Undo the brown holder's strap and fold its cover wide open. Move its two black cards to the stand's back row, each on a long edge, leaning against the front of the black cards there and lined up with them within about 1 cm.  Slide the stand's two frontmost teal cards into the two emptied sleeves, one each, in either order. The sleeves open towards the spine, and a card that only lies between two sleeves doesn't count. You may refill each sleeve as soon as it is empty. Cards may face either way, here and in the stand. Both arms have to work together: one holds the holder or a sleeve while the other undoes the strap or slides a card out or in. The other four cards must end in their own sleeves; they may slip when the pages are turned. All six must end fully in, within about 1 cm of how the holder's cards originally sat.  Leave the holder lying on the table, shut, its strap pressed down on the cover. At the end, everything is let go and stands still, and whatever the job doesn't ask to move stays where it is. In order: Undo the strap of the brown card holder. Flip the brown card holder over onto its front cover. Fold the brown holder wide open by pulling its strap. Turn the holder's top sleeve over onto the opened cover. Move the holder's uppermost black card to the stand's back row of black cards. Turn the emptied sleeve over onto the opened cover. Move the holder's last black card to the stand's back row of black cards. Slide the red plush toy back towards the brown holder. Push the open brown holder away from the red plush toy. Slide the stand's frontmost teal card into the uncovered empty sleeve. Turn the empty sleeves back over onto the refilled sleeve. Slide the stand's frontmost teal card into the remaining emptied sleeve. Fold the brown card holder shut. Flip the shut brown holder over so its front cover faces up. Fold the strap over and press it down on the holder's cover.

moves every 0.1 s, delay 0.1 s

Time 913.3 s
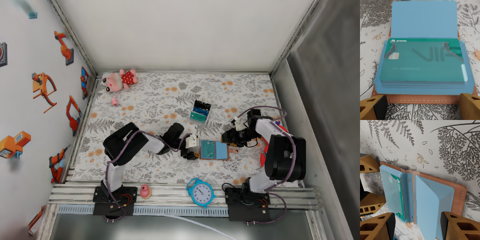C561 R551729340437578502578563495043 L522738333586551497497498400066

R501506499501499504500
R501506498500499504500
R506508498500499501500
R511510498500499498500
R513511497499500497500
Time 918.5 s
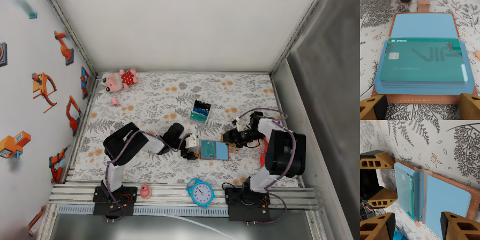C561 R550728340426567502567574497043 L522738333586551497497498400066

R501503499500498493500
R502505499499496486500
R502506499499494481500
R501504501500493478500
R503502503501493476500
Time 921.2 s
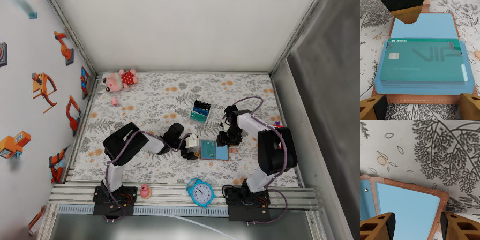C561 R553737339485598487598516508043 L522738333586551497497498400066

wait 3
R500501500
hold
R500502500500500501500
R499503500
R499504500
R499505500500500502500
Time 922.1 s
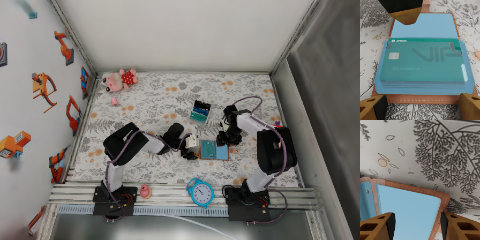C561 R553737339486598487599515507043 L522738333586551497497498400066

R499504500
R499504501
R499503501
R499503501
R499503501
R499503501
R499503501
R499503501
R499503501
R500503501
R500503500
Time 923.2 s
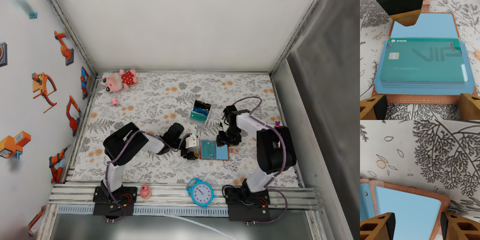C561 R553738339486598487599515508043 L522738333586551497497498400066

R500502499
R500502498
R500502497
R500502497
R500502497
R500502497
R500502498
R499501498
R499501498
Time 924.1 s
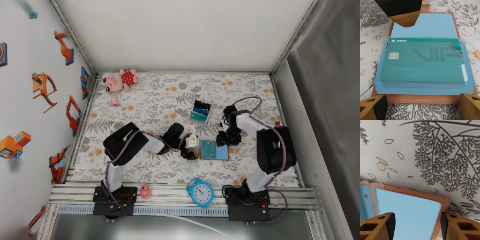C561 R553738339486598487599515508043 L522738333586551497497498400066

R498501498
R496501498
R494501498
R494501499
R494501499
R494501499
R494501499
R494501499
R495501499
R495500499
R495500499
R495500499
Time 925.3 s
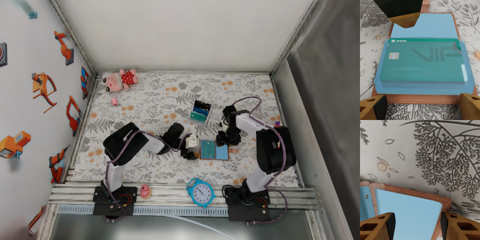C561 R553738339487598488599514507043 L522738333586551497497498400066

R495500499
R495500499
R496500499
R496500499
R496500499
R496500499
R496500499
R496500499
R496500499
R497499499
R497499499
R497499499
R497499499
R497499499
R497499499
R498499499
R498499499
R498499499
R497499499
R498499499
R498499499
R498499499
R498499499
R498499499
R498499499
R498498499
R498498499
R498498499
R498497499
R498497499
R498497499
R498497499
R498497499
R498497499
R498497499
R498497499
R498497499
R498497499
R498497499
R498497499
R498497499
R498497499
R498497499
R498497499
R498496499
R498496499
R498496499
R498496499
R498496499
R498496499
R498496499
R498496499
R498496499
R498496499
R498496499
R498496499
R498496499
R498496499
R498496499
R498496499
R498495499
R499495499
R499494499
R499494499
R499494499
R499493499
R499492499
R499491499
R499490499
R499489499
R499488499
R499488499
R499488499
R499488499
R499488499
R499489499
R499492499
R499494499
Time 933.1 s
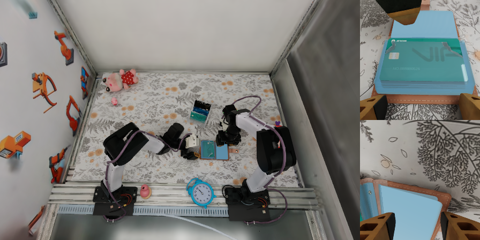C561 R552736339487598487599514508043 L522738333586551497497498400066

R499497500
hold
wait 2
R500500500503501501500
R500500500506501501500
R500500500509502502500
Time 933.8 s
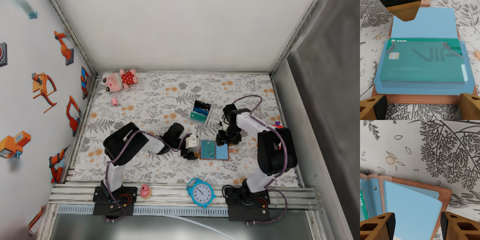C561 R552734339485598488598516508043 L522738333586551497497498400066

R501503500510502501500
R502507501511502500500
R511508509514504494500
R516508514516505492500
R517507517517506491500
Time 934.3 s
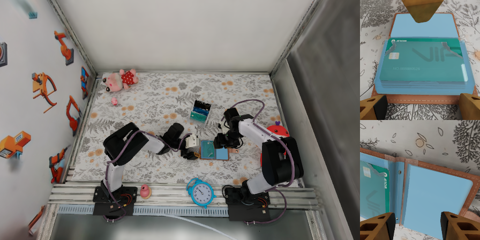C561 R547733335474596495596527510043 L522738333586551497497498400066

R518507517518507490500
R519508517518507490500
R520507518519508489500
R521507520519508489500
R521507521520509489500
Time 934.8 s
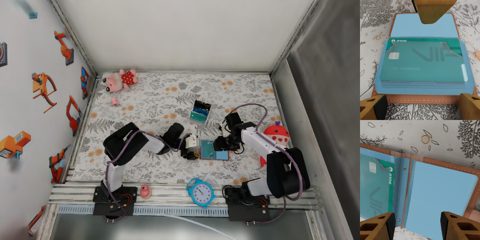C561 R546733333471596506595528512043 L522738333586551497497498400066

R522506522520509488500
R523506523520510488500
R523505524521510488500
R524505524521511488500
R524504525521512488500
